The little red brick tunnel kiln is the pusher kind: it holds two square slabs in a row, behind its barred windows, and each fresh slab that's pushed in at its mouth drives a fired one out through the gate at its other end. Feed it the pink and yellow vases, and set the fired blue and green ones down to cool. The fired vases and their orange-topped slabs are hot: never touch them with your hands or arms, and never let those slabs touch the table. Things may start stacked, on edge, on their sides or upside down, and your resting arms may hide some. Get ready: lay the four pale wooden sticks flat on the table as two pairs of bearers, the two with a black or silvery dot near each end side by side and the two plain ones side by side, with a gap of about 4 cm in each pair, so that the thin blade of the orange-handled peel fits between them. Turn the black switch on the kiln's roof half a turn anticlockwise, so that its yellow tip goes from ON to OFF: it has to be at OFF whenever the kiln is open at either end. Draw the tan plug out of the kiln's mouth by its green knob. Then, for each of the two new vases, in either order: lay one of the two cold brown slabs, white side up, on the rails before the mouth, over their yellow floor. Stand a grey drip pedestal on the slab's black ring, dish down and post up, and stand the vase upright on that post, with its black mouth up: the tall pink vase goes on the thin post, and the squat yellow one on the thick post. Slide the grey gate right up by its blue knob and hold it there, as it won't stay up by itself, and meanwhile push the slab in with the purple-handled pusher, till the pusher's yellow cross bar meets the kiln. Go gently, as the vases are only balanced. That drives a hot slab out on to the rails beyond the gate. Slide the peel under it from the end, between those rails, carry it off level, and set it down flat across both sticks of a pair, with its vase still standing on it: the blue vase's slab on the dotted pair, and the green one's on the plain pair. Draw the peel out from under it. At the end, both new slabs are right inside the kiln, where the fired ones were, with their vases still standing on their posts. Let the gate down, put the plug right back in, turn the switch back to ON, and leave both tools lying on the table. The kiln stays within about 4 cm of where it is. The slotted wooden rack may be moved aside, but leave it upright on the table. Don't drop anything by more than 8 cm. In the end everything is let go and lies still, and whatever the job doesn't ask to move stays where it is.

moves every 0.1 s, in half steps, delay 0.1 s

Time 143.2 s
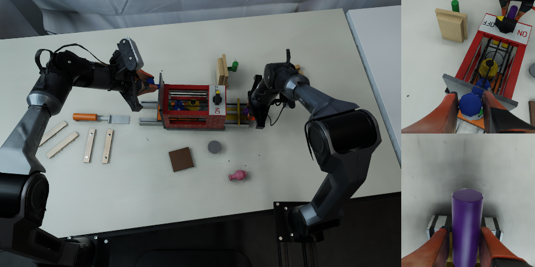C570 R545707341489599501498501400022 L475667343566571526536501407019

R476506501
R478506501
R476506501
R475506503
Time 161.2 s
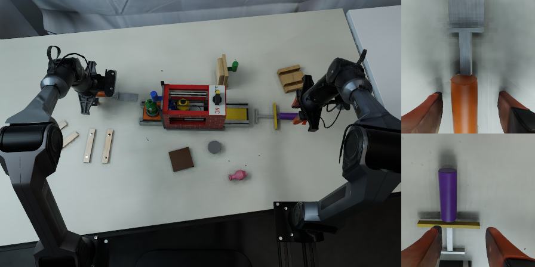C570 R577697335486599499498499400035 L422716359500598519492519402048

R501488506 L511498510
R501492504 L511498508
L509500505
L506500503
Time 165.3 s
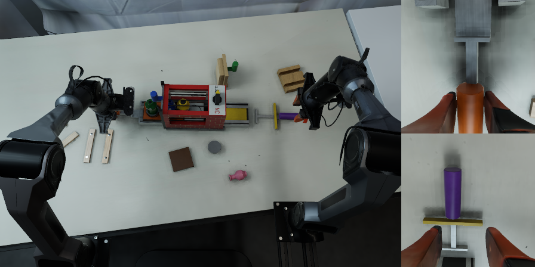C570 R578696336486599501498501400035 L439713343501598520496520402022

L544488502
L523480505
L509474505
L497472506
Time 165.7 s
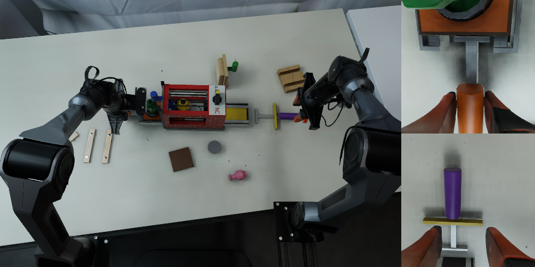C570 R578696336486599501498501400035 L446713342500598519497519402022

L493470505
L485468508
L477468509
L460470509
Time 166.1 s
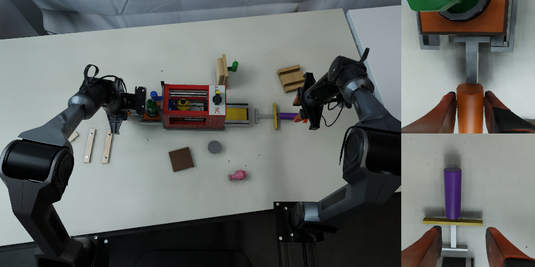C570 R578696336486599501498501400035 L445711342500598518497518402022

L446472509
L434472509
L428474506
L423474499502496500490
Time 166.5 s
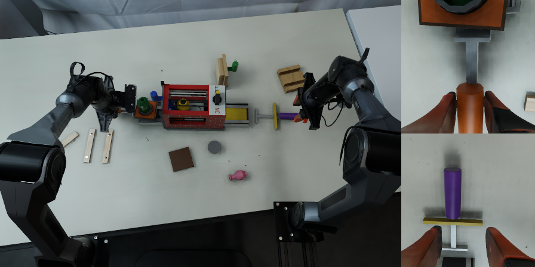C570 R578696336486599501498501400035 L437709343499598519496518402022

L420474493502492500490
L420474477502484500490
L420474465502476500490
L443478472502480500490
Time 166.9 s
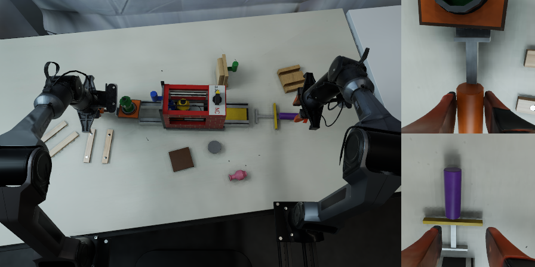C570 R578696336486599501498501400035 L425707341498598518501518402022

L446478470504476501490
L438478465506472501490
L450480471506478501490
L442482468506476501490
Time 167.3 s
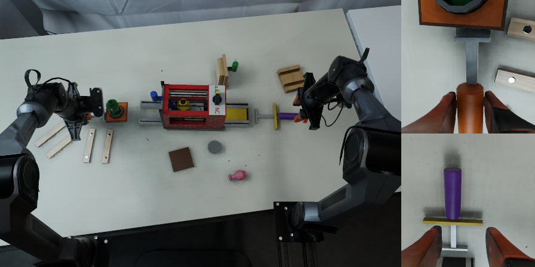C570 R578696336486599501498501400035 L416706334497598517513518402022

L437484463504472501490
L447484472504476503490
L442486468504474503490
L435488463506472503490
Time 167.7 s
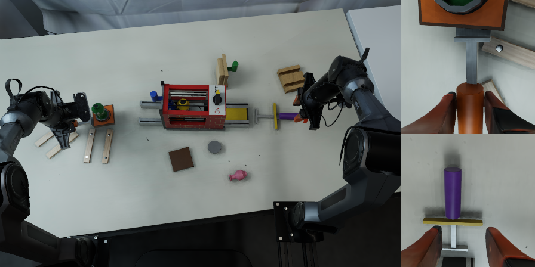C570 R578696336486599501498501400035 L408705328495598517526518405022

L448488470506478503490
L442490468504476503490
L437492463504472503490
L450492471504476503490
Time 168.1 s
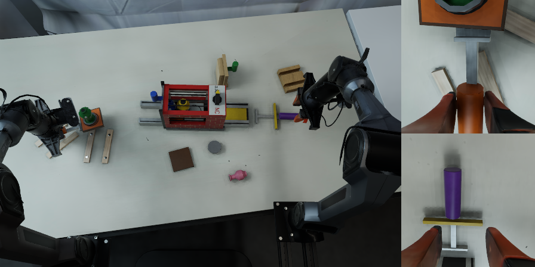C570 R578696336486599501498501400035 L400705322492598516538518409022

L442494466504474503490
L435496461504472503490
L448494468506478503490
L443498464504476503490
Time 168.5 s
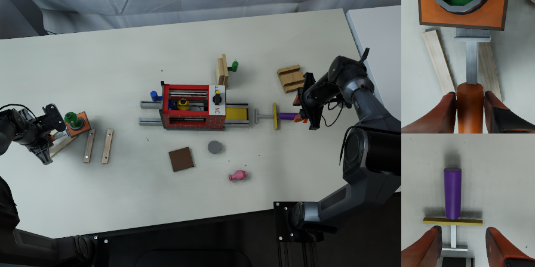C570 R578696336486599501498501400035 L392706315490598515550517415022

L441500463503474505490
L448500468503478505490
L451502473503480505490
L457504478504484503490
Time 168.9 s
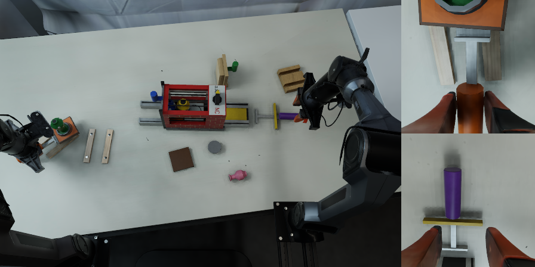C570 R578696336486599501498501400035 L384708309488598513560518422023

L462504481504484503490
L468506481502486502490
L480506487502490502490
L485510492500494502490
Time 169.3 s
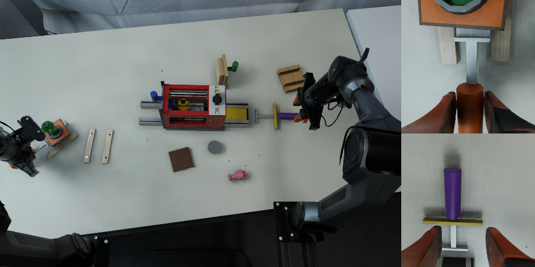C570 R578696336486599501498501400035 L379709306486598514565519427023

L488512496
L490516499
L490516497
L490516497502496502490
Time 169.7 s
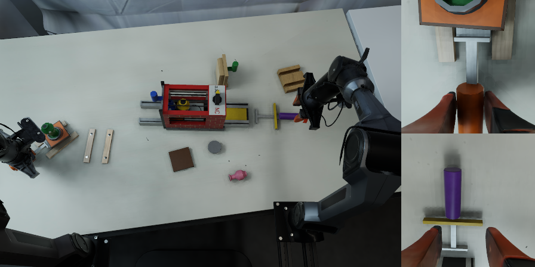C570 R578696336486599501498501400035 L378711306486598513566519427023

L490512497
L490506499
L492502499
L492500499
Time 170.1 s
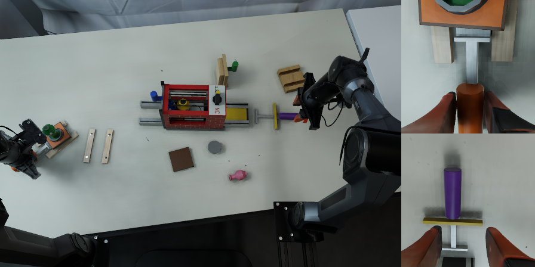C570 R578696336486599501498501400035 L378713306486598514566520428023

L492498497
L492498497
L494498499
hold
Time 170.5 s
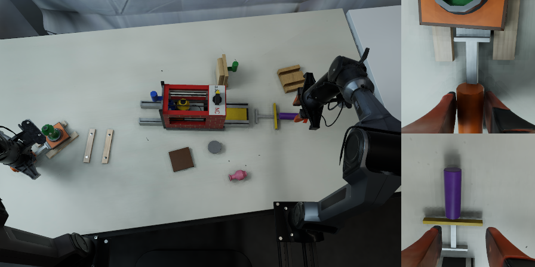C570 R578696336486599501498501400035 L378713305485598514567520428023

hold
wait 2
L496500497
L495502495
L497504495
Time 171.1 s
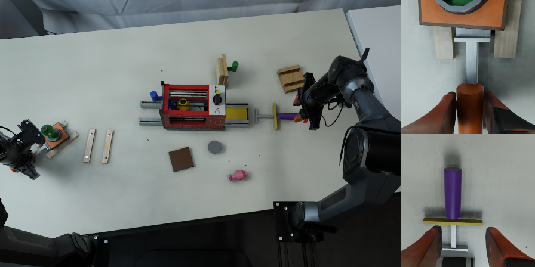C570 R578696336486599501498501400035 L377713305485598514567520429023

L501508496
L502510498
L502512498
L502512498
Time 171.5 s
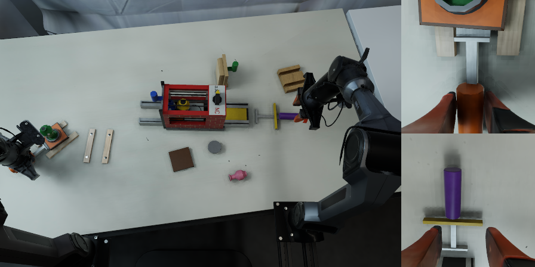C570 R578696336486599501498501400035 L376714305485598514568521429023

L503514496
L503512496
L503510496
L505508495
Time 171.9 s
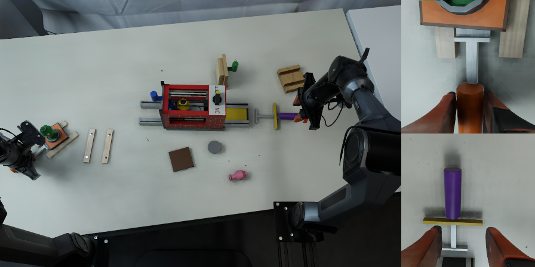C570 R578696336486599501498501400035 L376715305484598515568522429023

L505506495
L496506487
L489506480
L472504466
